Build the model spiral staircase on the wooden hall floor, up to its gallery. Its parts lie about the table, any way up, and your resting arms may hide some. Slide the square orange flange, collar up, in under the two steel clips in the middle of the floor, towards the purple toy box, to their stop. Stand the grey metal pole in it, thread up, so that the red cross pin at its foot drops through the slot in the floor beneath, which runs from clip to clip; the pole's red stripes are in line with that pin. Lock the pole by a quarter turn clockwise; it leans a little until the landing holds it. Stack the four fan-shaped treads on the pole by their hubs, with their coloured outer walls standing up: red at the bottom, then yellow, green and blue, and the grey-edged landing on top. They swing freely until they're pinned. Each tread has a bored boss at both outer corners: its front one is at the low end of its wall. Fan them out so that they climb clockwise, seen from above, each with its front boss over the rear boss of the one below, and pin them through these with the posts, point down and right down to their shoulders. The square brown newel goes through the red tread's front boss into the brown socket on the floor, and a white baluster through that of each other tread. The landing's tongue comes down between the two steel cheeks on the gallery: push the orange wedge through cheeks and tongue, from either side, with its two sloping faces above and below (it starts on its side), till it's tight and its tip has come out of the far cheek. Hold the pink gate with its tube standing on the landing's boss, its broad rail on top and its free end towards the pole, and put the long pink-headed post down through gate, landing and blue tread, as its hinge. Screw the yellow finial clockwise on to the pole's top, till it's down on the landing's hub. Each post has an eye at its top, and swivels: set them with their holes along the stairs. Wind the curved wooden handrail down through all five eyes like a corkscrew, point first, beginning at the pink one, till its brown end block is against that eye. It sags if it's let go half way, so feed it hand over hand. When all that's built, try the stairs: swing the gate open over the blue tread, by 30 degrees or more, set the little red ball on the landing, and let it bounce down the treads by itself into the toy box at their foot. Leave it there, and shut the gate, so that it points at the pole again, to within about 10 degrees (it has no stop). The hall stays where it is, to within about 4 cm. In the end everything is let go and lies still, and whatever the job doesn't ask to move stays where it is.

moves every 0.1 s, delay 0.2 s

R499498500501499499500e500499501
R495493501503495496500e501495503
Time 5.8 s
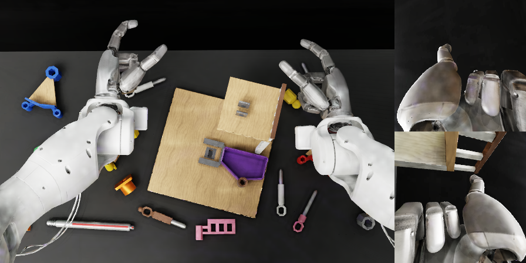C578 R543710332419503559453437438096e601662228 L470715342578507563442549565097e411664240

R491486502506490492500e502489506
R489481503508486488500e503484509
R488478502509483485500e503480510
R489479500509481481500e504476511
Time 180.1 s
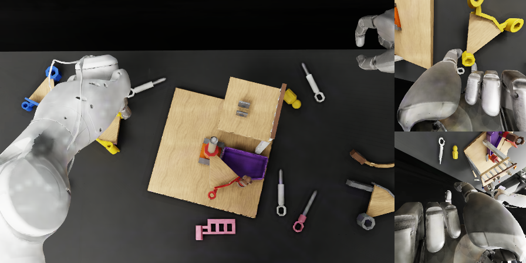C578 R571694331474597502491500400019e610629232 L447751317510590457436539567043e435645257

L500501500
hold
Le505498501
Le505497501
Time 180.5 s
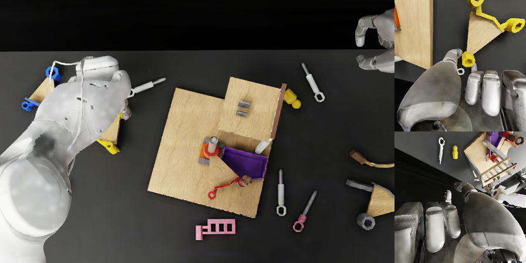C578 R571694331474597502491500400019e610629232 L446751317511590457436539566043e436645257

hold
hold
L500500501500500500460
L500500501500500500460
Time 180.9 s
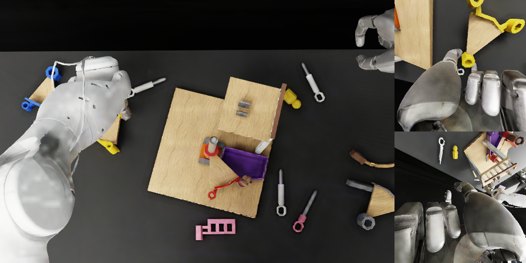C578 R571694331474597502491500400019e610629232 L446751316510590457436539566043e436644258

L500500499500500500477
L500500499500500500477
L500500500500500500477
hold
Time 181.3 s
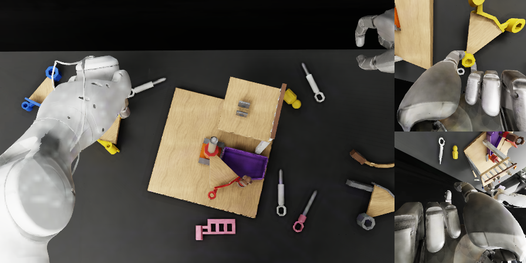C578 R571694331474597502491500400019e610629232 L447751317510590457436539567027e436644258

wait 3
L500497500
L500494500
L499483500
L499474500
L499466502
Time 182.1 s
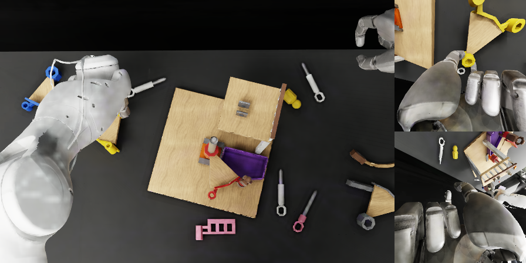C578 R571694331474597502491500400019e610629232 L447748316510590457437540567027e435640258

L500462502e501461501
L499470502e506468501
L501478502
L500489501
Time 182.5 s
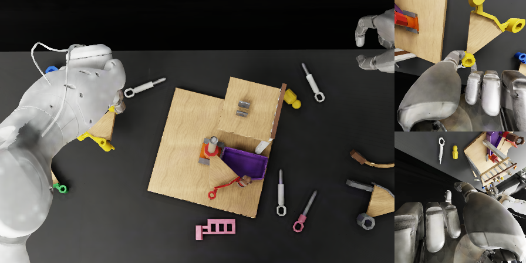C578 R571694331474597502491500400019e610629232 L447734316510590457436539567027e434628258

L499497501
hold
hold
L507493495498498495490e494495498
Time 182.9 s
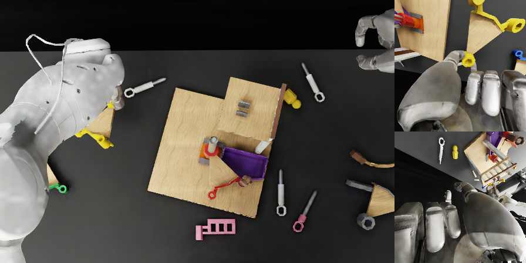C578 R571694331474597502491500400019e610629232 L447731317510590457437539567027e432623257

L528473483492495482490e478484493
L551442475489496469490e461474485
L561415473490499462490e454470478
L555407477493503464490e459475476
L534433485497504476490e473486482
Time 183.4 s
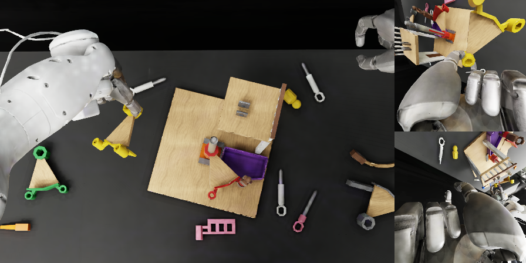C578 R571694331474597502491500400019e610629232 L466709306546570446458571556027e422616253

L511473494500501491490e489495492
L501495499
hold
hold
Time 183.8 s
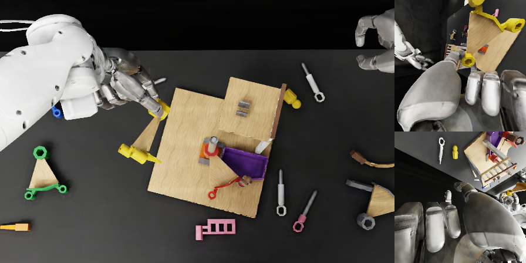C578 R571694331474597502491500400019e610629232 L475692302558558442475580555027e412612248

hold
L507501498500501497490e500504501
L523501491499502489490e496513502
L541499483498502478490e491525501
L552492477497502469490e487535500
L553480476497500463490e485541496
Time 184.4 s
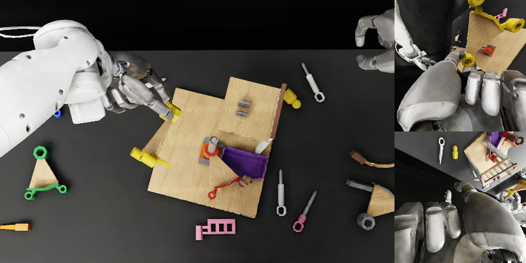C578 R571694331474597502491500400019e610629232 L485691298566545440492584554027e410618248

L545467479498497459490e482544491
L530457485499494458490e481545486
L512451491501491459490e481543481
L495451497502489462490e482538478
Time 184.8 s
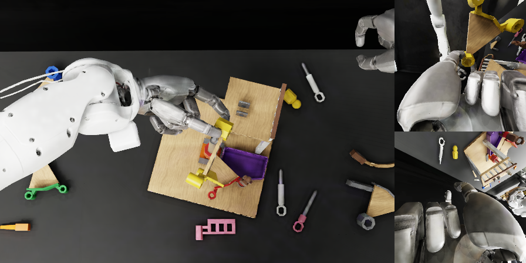C578 R571694331474597502491500400019e610629232 L505677289582496442541574553027e404635244

L483456501503488467490e484531477
L477464501503489474490e486524479
L478474501502491482490e490516483
L486486501502494490490e494509490
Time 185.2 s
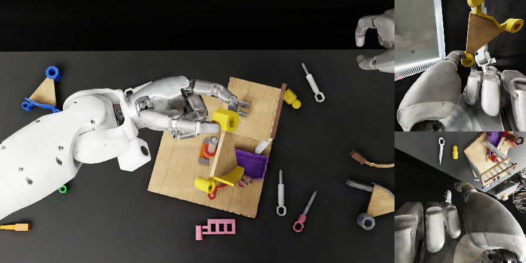C578 R571694331474597502491500400019e610629232 L500657289578457455562544565027e397648237

L495496500501498496490e498503497
hold
hold
hold
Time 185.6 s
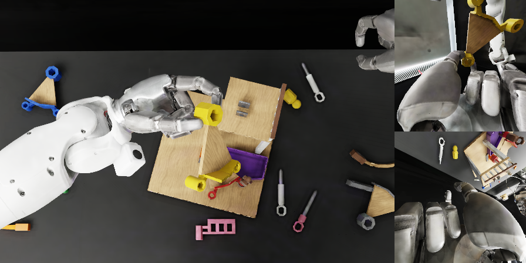C578 R571694331474597502491500400019e610629232 L497654289576450458562538569027e395651233

hold
R500492500
R500485500
R500480501
R500478501
R501487500
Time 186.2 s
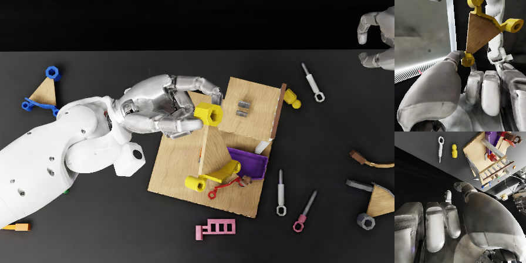C578 R570689331474597502491499400019e610627231 L497654289576450458562537569027e395651233

R501497500
hold
hold
R498501499e500500500
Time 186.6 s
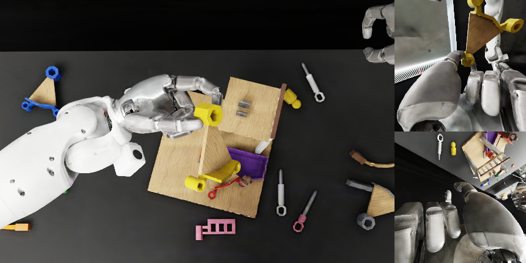C578 R571685331474597502491500400019e611626231 L497654289576450458562537569027e395651233

R492504495497500503500e500501501
R485507490494500507500e499503501
R479509485491499509500e499504501
R472510480489499512500e498505502
R466511476487499514500e498505502
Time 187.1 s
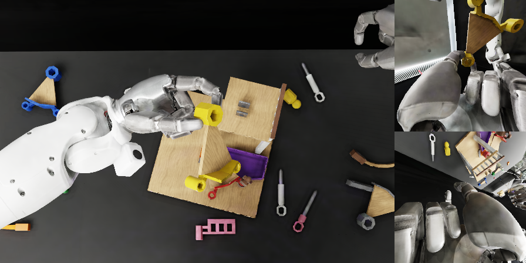C578 R563688326463593492492488401019e610627231 L497654289576450458562537569027e395651233

R464510472485499516500e498506502
R460507468483499518500e498508502
R458505466481498519500e497509503
R457500465479498520500e496509504
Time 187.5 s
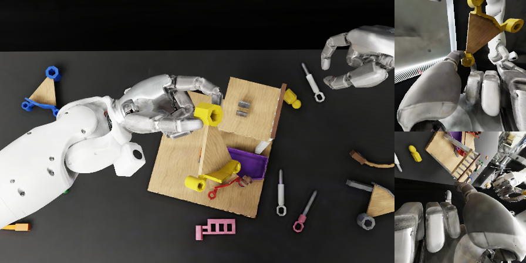C578 R549691315444578474498467406019e610630232 L497654289576450458562537569027e395651233

R457495464478498521500e497509503
R459491464478498522500e497510502
R462486465478499522500e497510502
R466483468478499522500e497510501
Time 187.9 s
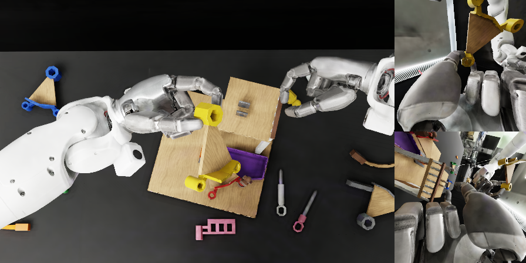C578 R528688298422538449519438424019e608634233 L497654289576450458562537569027e395651233

R470480472478499522500e496510502
R474477476478499522500e496510502
R479476480479499521500e496510502
R483476484480499520500e497510501
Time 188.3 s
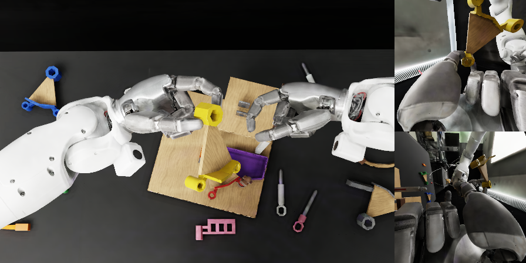C578 R517680288418497443541427445019e607638234 L497654289576450458562537569027e395651233

R487477489482500519500e497509501
R491480493483501517500e497508500
R494483495485501515500e498507500
R497486497488500513500e498506500
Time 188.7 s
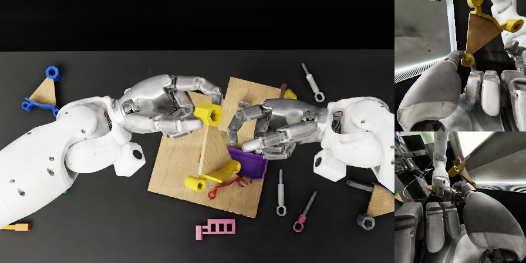C578 R511670283426454452564431467019e606642234 L497654289576450458562537569027e395651233

R498488499490501510500e498505500
R499492499493501507500e499503500
R500496500496500504500e499502500
Re499501500
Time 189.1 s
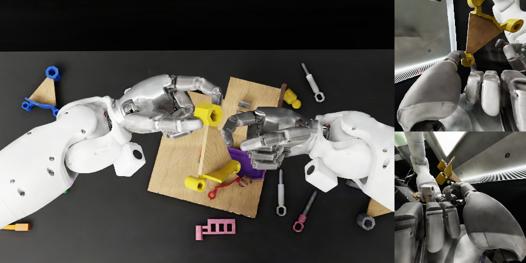C578 R511665283432439459573436475019e605644234 L497654289576450458562537569027e395651233

hold
hold
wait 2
R495495497501500500512
R491490494501500499512
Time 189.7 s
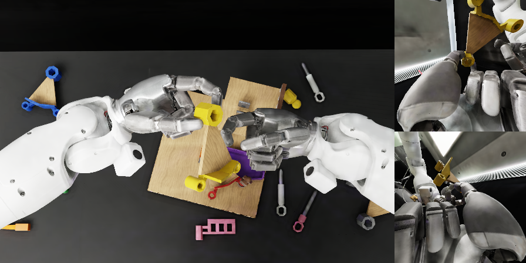C578 R510665283433437460574437476019e605643234 L497654289576450458562537569027e395651233

R490488493501500499505
R489489493
R491491494
R493492495
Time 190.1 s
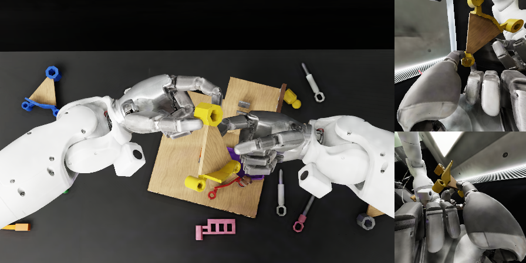C578 R506661280433438459573436476029e606642234 L497654289576450458562537569027e395651233

R496495498500500500470
R499499500500500500470
hold
hold
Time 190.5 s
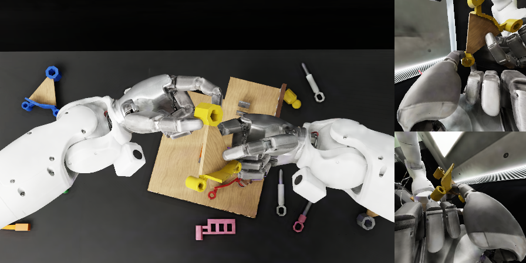C578 R504659278433438459573436476004e606641234 L497654289576450458562537569027e395651233

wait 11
L500500500500500500514
hold
L499500500500500500514
L498501500500500500505
L499501501500500500515
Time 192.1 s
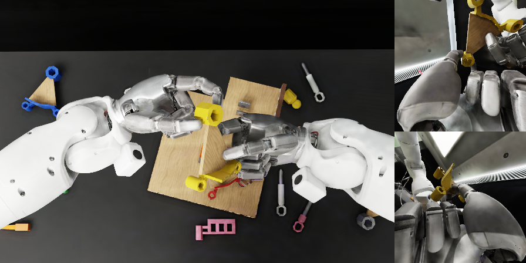C578 R504659278433438459573436476004e606641234 L497654289576450458562537569036e395652233

L499501501500500500515e500508497
L499502501500500500510e500509496
L499504501
L495504503
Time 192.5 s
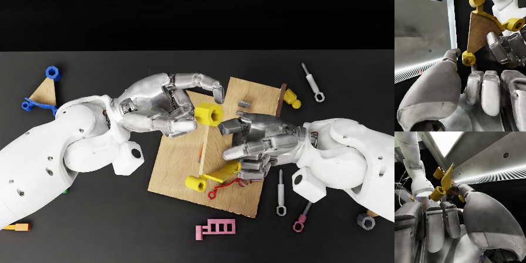C578 R504659278433438459573436476004e606641234 L496654290576450458562537569052e395653232

L491506505
L490507505
L492506504
L493501504
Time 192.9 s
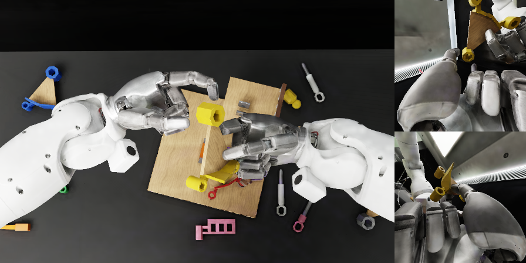C578 R504659278433438459573436476004e606641234 L492656292576450458563537569053e395654231

L493497504e499505496
L493496504e499505496
L494499503
L495497503
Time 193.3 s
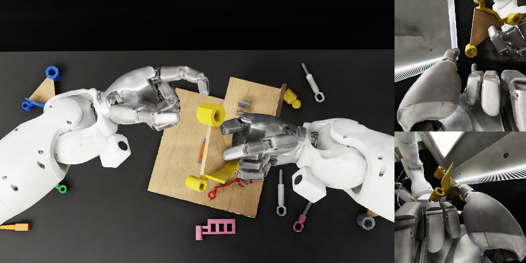C578 R504659278433438459573436476004e606641234 L490655293576450458563537569053e395654231

L496497503
L496498503
L497499502
L495490503
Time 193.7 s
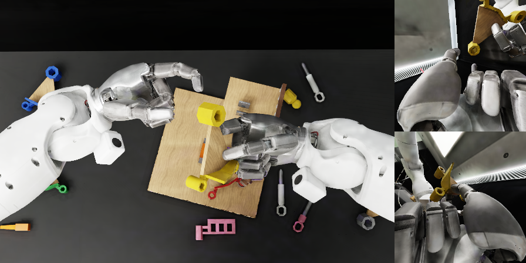C578 R504659278433438459573436476004e606641234 L488654294576450458563537569053e394654230

L493482504
L496488502
L499498500
hold
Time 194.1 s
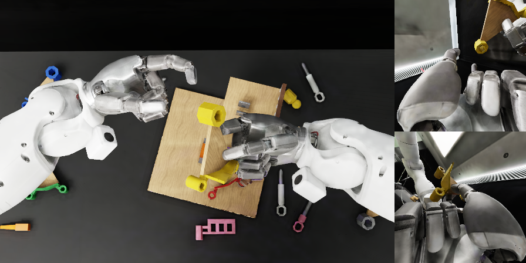C578 R504659278433438459573436476004e606641234 L486649296576450458562537569053e393652230

hold
R499501501e500500500
R498503503499503498500e502501498
R496506506497507495500e505501495
R495509508496509493500e506501493
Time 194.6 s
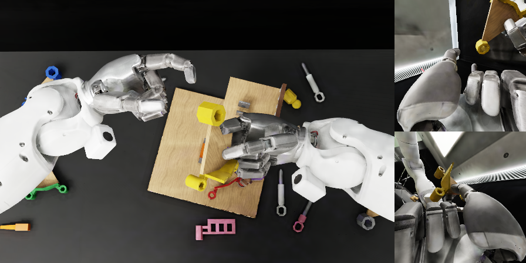C578 R503660280430440462571434474004e607642233 L486649296576450458562537569053e393652230

R495511510495511492500e507502492
R496514511493513490500e508502490
R498517511492513488500e509501489
R501518510491513488500e508501489
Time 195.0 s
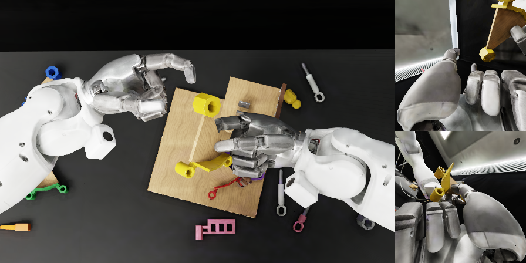C578 R501665284417448481555423469004e609642230 L486649296576450458562537569053e393652230

R504519508490513488500e508501489
R506520506490512488500e508501489
R507519504491511489500e507501490
R507517502492509490500e506500491
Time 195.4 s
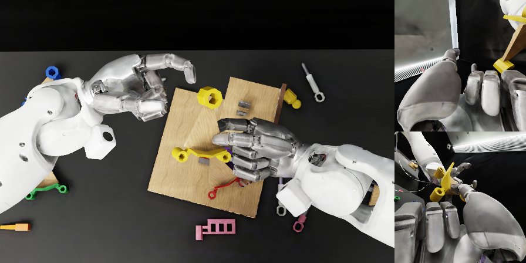C578 R503672287408462502536411472004e612643226 L486649296576450458562537569053e393652230

R507514500492507491500e505500493
R506511500494506493500e504500494
R504507500497504496500e502500497
R502502499e501500499
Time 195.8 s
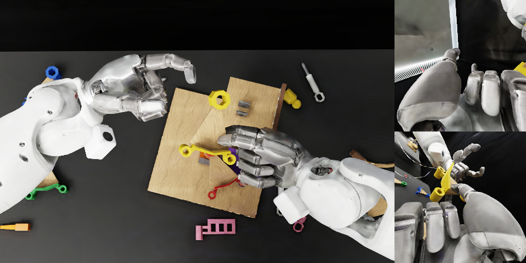C578 R505678287405475517521405479004e614643223 L486649296576450458562537569053e393652230

hold
hold
hold
hold
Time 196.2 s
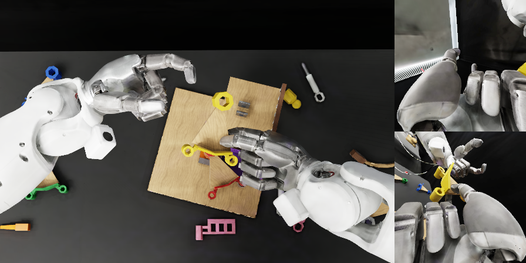C578 R506679287404477518520404480004e615643222 L486649295576450458563537569053e393652230

L501496498500500500494
L502492495500500500494
L502487493500500500487
L503484491500500500489
L502487493500500500491
L501491495500500500494
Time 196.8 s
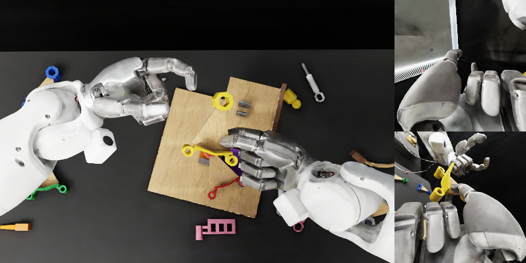C578 R506679287404477518520404480004e615643222 L487644292576450458563538568038e391651228

L501495497
L500498500
hold
hold
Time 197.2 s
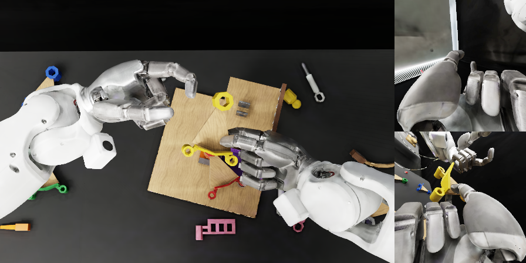C578 R506679287404477518520404480004e615643222 L487642291576450458563538568031e390649227

L500491501
L500483501
L500480500
L499479500
L499487500
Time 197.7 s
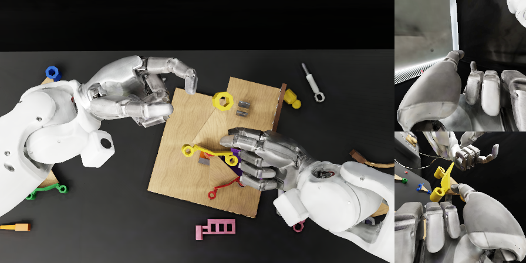C578 R506679287404477518520404480004e615643222 L487635291576450458563538568031e390648227

L500497500
hold
hold
L502501499501500501500e500499500
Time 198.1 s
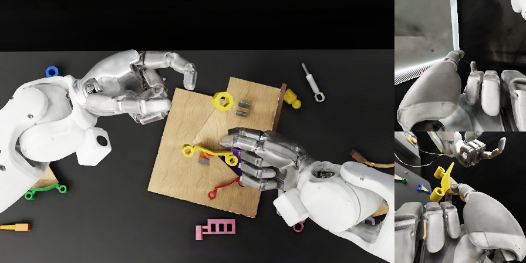C578 R506679287404477518520404480004e615643222 L487634291576451458563538568031e389646227

L507504495504500505500e499496501
L512509490507501510500e499492501
L515514486510501515500e498489501
L517519483514501518500e498486501
L516523483517501521500e498484501
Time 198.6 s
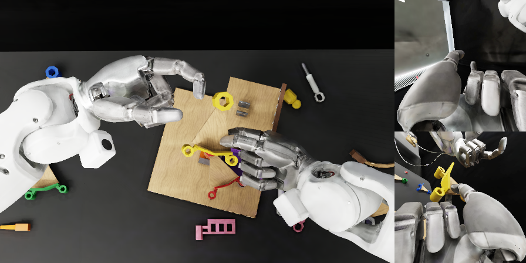C578 R506679287404477518520404480004e615643222 L492638287582467453558539572031e389643228

L513526484519501523500e498482501
L509528487522501523500e497480500
L504528490524500523500e497480498
L499526494525499522500e496480496
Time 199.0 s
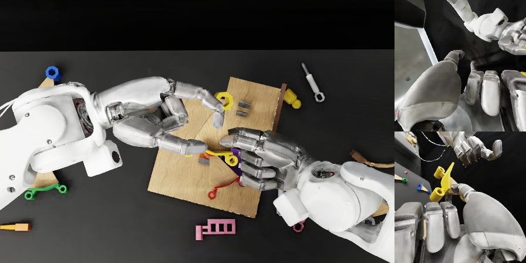C578 R506679287404477518520404480004e615643222 L498651279584518449544532584031e387635227

L495523498526499520500e497480495
L492519501526500519500e497481494
L490515504525500517500e497482494
L489510505524500515500e497484493
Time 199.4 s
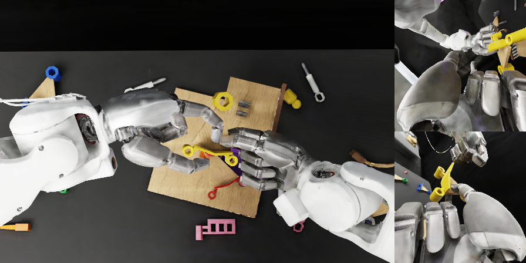C578 R506679287404477518520404480004e615643222 L496660278574556462537513592031e386628226

L490505506522500512500e497486493
L491502506519501510500e498488493
L493500504515501508500e498491494
L495499503511500505500e499494495
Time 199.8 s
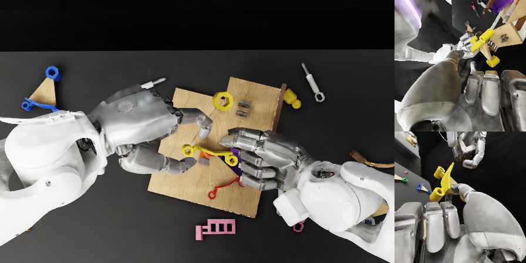C578 R506679287404477518520404480004e615643222 L491663281559579487538487592031e385621223

L497499502506500503500e499496497
Le500499499
hold
hold
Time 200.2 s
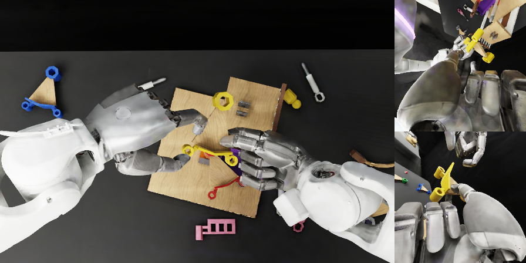C578 R506679287404477518520404480004e615643222 L490663281556582493539481590031e385620222

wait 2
L502504500
L504508499
L505508499
L504507499500500499500
L502504500
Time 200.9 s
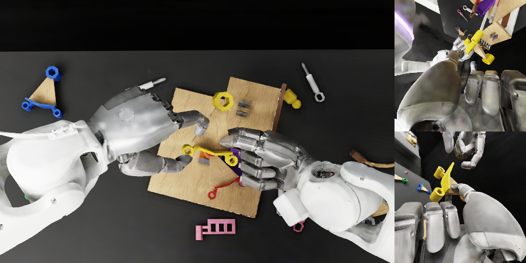C578 R506679287404477518520404480004e615643222 L492665281556582493539481590031e385620223

L502503500
L503504499
L503505500
L503505500
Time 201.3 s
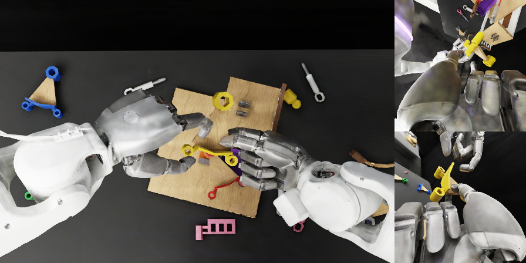C578 R506679287404477518520404480004e615643222 L493667281557582493539481590031e386620224

L503504500
L502503500
L502503500
L502504500
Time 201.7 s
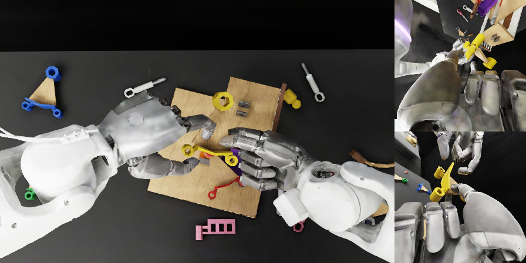C578 R506679287404477518520404480004e615643222 L494669281557582493539481590031e387620225

L501504500
hold
L501501500
L502502500
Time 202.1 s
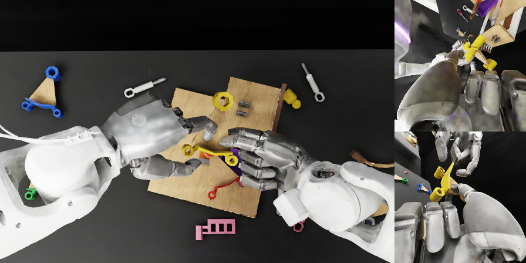C578 R506679287404477518520404480004e615643222 L494670280557582493539481590031e387621226

L502503500
L502503500
L502503500
L502503500
